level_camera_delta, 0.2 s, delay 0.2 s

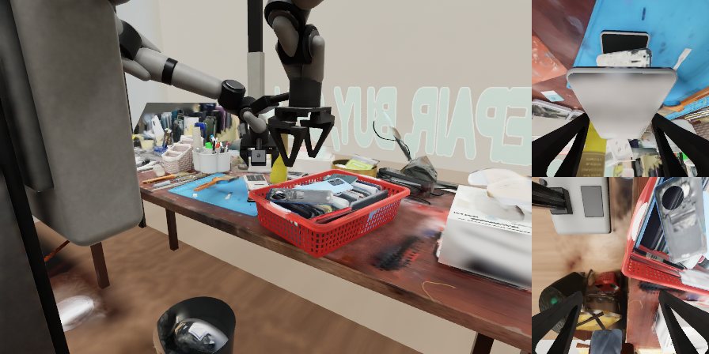R 67 125 523, -2 100 -1, 58 2 82, 89. L -18 233 867, 0 92 40, -100 0 1, 70. Camera 349, 0 30 95, 100 0 0

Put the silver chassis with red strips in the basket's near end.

L511476477500531499489
